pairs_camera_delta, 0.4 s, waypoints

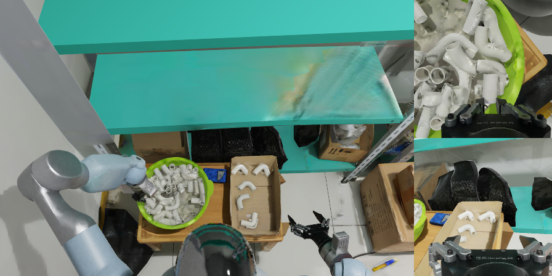R 337 271 1188, -24 -40 89, 97 -11 21, 97. L -250 257 1379, 2 50 87, -64 67 -37, 20. Camera 1428, -2 -50 -87

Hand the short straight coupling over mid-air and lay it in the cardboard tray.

R: position x=-55 y=-13 z=+23 rotation rx=-10.9 ry=-10.5 rz=+15.9 grip=-24 | L: position x=+73 y=-33 z=-55 rotation rx=-1.4 ry=-0.4 rz=-13.1 grip=-20
